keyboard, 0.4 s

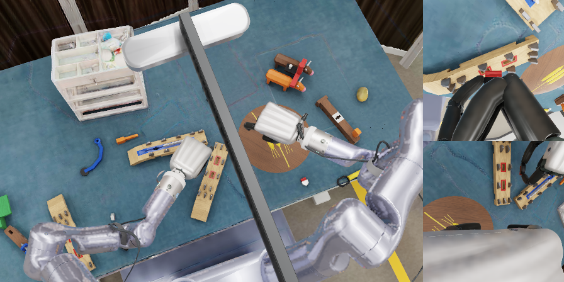R 121 1104 438, -41 91 -2, -86 -38 34, 39, tips -15 95 117, -32 123 143, -31 74 86, -43 74 67, -58 71 57. L -23 1188 383, 44 90 -3, 50 -22 84, 25, tips 19 96 116, 44 113 141, 34 77 77, 47 83 63, 62 81 51. Camera 1262, 0 94 35, 100 0 0

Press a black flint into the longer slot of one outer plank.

R> z6 L> d26 f6 w14 k10 q6 l11 x25
